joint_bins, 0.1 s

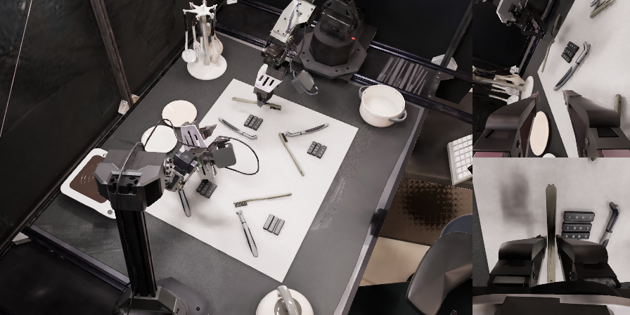R joints -12 -3 44 -6 39 -103, 88 -167 48, 9 18 -98, -9 98 17, 9. L joints 25 19 44 30 -47 46, 136 3 76, 6 -93 -36, -48 29 -83, 29. Camera -244 589 989, 27 -49 -83, -88 -48 0

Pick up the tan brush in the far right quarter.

128 131 123 140 127 120 0 128 128 128 128 128 128 128
